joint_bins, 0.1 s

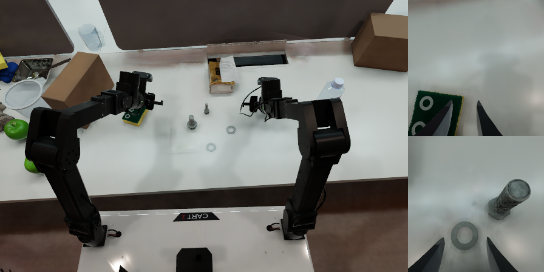R joints 5 108 61 0 8 9, 471 -280 28, 64 -7 -76, -11 -99 0, 48. L joints -16 108 72 -11 -2 0, 478 173 70, 62 -15 -77, -24 -97 -1, 27. Camera -130 -44 832, 50 0 -87, -3 -100 -2

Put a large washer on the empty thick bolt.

128 128 128 128 128 128 142 132 128 126 131 129 129 78
